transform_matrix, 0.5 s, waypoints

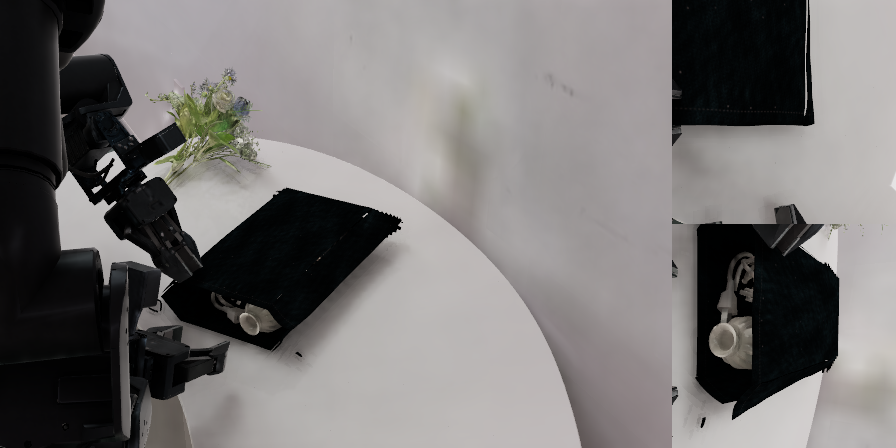R 161 -113 55, 75 57 -34, 61 -80 0, 66. L 182 17 91, 41 -51 -75, -79 -62 -1, 17. Camera -63 -1020 736, 36 80 -48, 91 -41 0
right matrix: 0.266 0.606 0.750 0.161 0.207 -0.795 0.570 -0.113 0.941 0.004 -0.337 0.055; gripper: 0.066
left matrix: 0.460 -0.786 0.413 0.182 -0.598 -0.618 -0.510 0.017 0.656 -0.012 -0.755 0.091; gripper: 0.017

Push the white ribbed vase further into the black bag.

right matrix: 0.228 0.593 0.772 0.185 0.170 -0.805 0.568 -0.100 0.959 0.002 -0.285 0.045; gripper: 0.046
left matrix: 0.459 -0.787 0.413 0.182 -0.598 -0.617 -0.511 0.017 0.657 -0.012 -0.754 0.091; gripper: 0.000
